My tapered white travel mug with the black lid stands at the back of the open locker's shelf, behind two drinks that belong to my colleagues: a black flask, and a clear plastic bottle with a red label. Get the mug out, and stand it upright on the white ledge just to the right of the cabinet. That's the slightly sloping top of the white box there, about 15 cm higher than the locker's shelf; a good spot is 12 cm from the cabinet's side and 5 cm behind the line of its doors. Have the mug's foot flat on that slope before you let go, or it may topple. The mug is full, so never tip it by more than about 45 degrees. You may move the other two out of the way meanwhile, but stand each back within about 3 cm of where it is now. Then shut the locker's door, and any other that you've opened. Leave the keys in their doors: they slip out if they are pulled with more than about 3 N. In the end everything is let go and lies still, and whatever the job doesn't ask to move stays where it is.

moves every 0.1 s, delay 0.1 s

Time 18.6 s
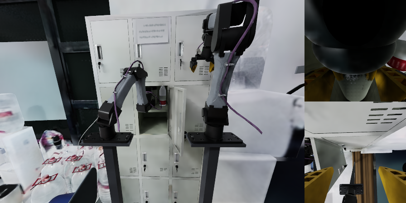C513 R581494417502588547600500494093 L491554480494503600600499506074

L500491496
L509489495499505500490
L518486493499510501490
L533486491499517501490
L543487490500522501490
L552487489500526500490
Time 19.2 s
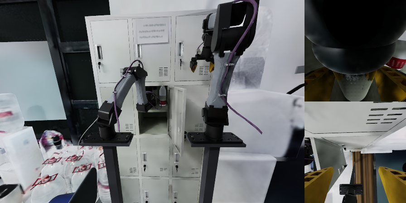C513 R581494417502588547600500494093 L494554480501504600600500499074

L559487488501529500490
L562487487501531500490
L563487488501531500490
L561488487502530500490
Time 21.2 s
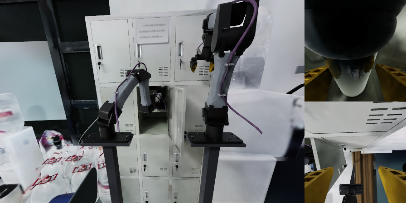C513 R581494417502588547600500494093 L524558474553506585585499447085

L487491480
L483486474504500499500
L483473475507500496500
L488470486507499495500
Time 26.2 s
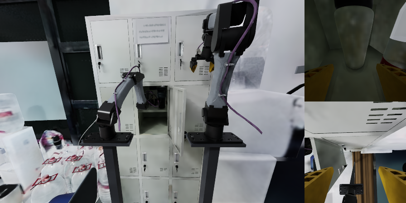C513 R581494417502588547600500494093 L501555498526503596596499474090

L508498527
L507504525498502501500
L505510519496502502500
L504512515495502502500
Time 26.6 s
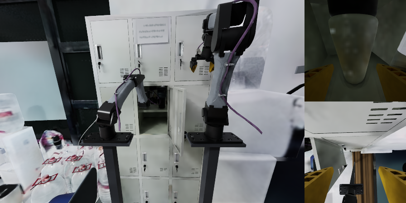C513 R581494417502588547600500494093 L503552507526499596596499473090

L504512513496502502500
L503510512496502502500
L502509510497502502500
L502508509497502502500
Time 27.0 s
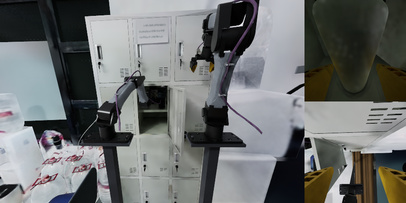C513 R581494417502588547600500494093 L505553510526501596596499474090

L501508507497502502500
L501508507497502502500
L501507507498502501500
L501507506498502501500
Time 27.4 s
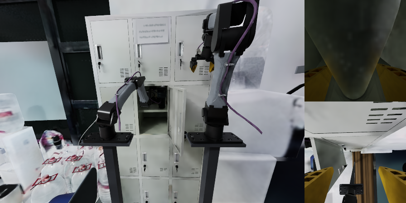C513 R581494417502588547600500494093 L505553513526501596596499474090

L500507503498502501500
L499507501498502501500
L499506501498502501500
L499505501498502501500
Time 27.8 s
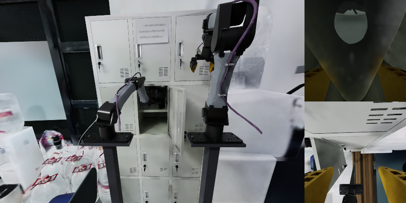C513 R581494417502588547600500494093 L506553514526502596596499474090

L499505501498502501500
L500504500
L500503500499502501476
L502502500500501501476
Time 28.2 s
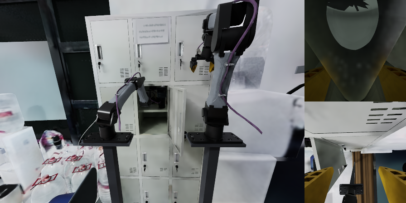C513 R581494417502588547600500494093 L505554514528503596596499472079

L501502500500501501487
L501502499500501501488
L501502499499500500489
L501502499499500500489
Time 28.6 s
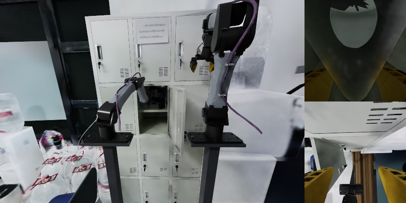C513 R581494417502588547600500494093 L505554514528503596596499472078

L501502499
L501502499
L501502499
L501502499
L501502499
L500502499
hold
L500502500
L500502499
L500502500
L499502500
L499502500
L499502500
L500497500
L500492500
L497488492
L495484485
L491483473
L489482466
L488481461502498499490
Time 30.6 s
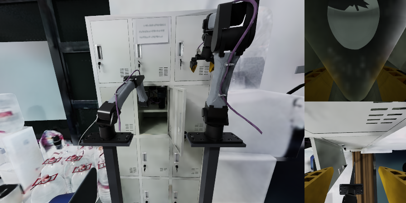C513 R581494417502588547600500494093 L503554509528506596596500472078

L487480460504497499490
L485480461505491498490
L484480461505486498490
L485481461505483498490
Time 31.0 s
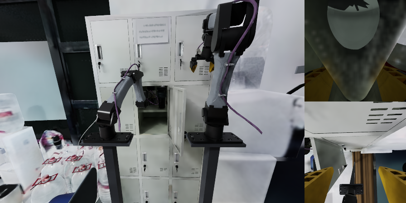C513 R581494417502588547600500494093 L499554496526508596597500474078

L485482460505482498490
L485483460505483498490
L485484459505484498490
L486485459504485497490
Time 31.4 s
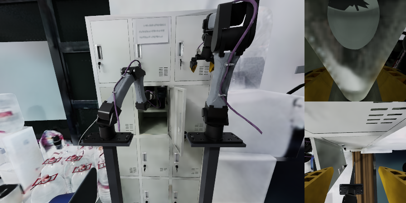C513 R581494417502588547600500494093 L497554481512507599599502488078

L487486458504486497490
L489486460504486497490
L491487462504486498490
L493487465503486498490
